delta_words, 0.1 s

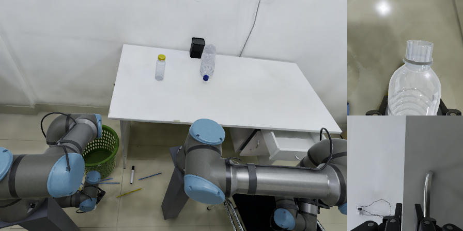R 790 809 457, 24 -39 89, -2 91 40, 18. L -348 1413 423, -25 96 -16, -35 -24 -90, 56. Camera 1478, 11 76 64, 99 -15 0

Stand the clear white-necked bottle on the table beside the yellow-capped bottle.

R right 0 tipaway 0 close 1 L left 5 up 6 ccw 1 tipleft 1 close 41
